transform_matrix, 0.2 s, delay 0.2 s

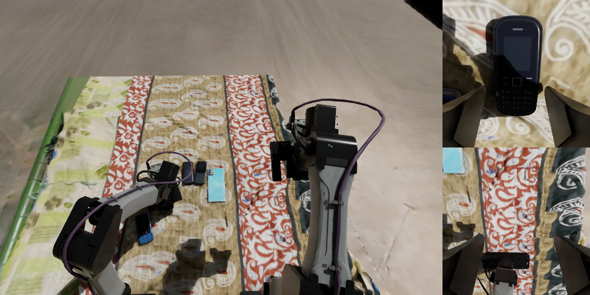R 276 -272 323, 48 0 -88, 2 -100 1, 87. L 346 145 23, 43 22 -87, 40 -92 -3, 74. Camera -59 -61 881, 62 -2 -79, -2 -100 1
right matrix: 0.875 0.015 0.484 0.276 0.017 -1.000 0.001 -0.272 0.484 0.008 -0.875 0.323; gripper: 0.087
left matrix: 0.809 0.396 0.435 0.346 0.331 -0.918 0.220 0.145 0.486 -0.034 -0.873 0.023; gripper: 0.074

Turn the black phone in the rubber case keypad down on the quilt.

left matrix: 0.799 0.401 0.448 0.353 0.344 -0.916 0.207 0.144 0.494 -0.011 -0.870 0.020
